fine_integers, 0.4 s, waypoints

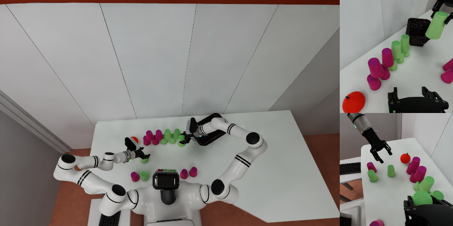R 376 -103 290, 15 58 -80, 97 -25 0, 45. L 331 149 214, 40 -48 -78, -77 -64 0, 61. Camera -153 -14 1431, 54 -2 -84, -6 -100 -2
37648,-10283,28976,-21081,-16257,-6938,4534,33074,14897,21385,24626,-11533,8715,6138

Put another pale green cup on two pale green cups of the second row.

46899,-6160,29224,-21636,-15691,-7217,3450,22943,24144,17182,25671,-10154,8800,6194
